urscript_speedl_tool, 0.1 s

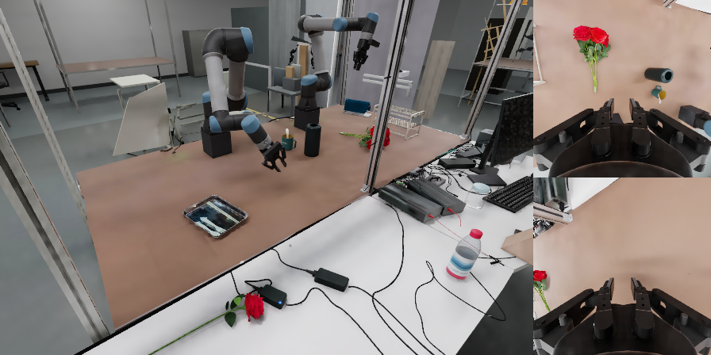R 66 636 1190, 50 85 18, -75 53 -41, 30. L 577 278 1866, -22 96 -17, -76 -28 -59, 28. Camera 777, 0 51 86, 100 1 0

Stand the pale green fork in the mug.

speedl(in_tool([0.062, 0.201, -0.053, -0.13, 0.27, -0.26]), a=5) # right
rq_move(164) # right
speedl(in_tool([0.000, 0.000, 0.000, 0.00, 0.00, 0.00]), a=5) # left
rq_move(170) # left
